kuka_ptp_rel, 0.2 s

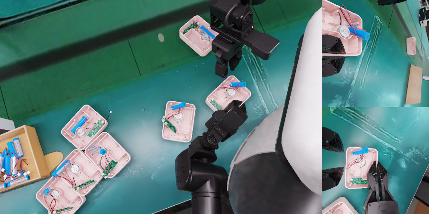R joints -33 -62 63 -110 24 -41 79, 197 -211 118, -34 13 -93, 13 99 9, 31. L joints 9 18 -53 -95 -23 8 -42, 97 -177 35, -15 -84 -53, -98 17 -1, 2. Camera 207 125 943, 11 -15 -98, -80 -60 0

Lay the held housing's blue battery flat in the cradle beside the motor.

R: PTP_REL {A1 2.77, A2 -5.12, A3 -0.70, A4 -4.14, A5 2.37, A6 -0.88, A7 -4.52}
R: GRIP(32.0)
L: GRIP(0.0)
